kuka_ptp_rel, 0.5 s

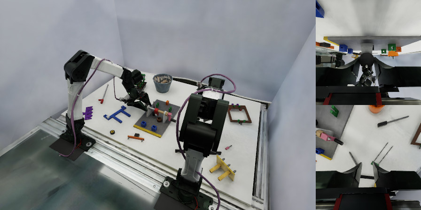R joints 4 84 60 -34 -15 -23, 335 -245 111, 48 30 -82, 52 -85 -1, 37. L joints -19 109 73 -43 29 -111, 335 74 67, -1 -52 -86, 100 0 0, 46. Camera -290 -340 692, 68 37 -63, 47 -88 -1

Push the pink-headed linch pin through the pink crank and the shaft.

R: PTP_REL {A1 -5.12, A2 -5.52, A3 -8.89, A4 6.62, A5 8.96, A6 11.61}
R: GRIP(37.5)
L: GRIP(0.9)
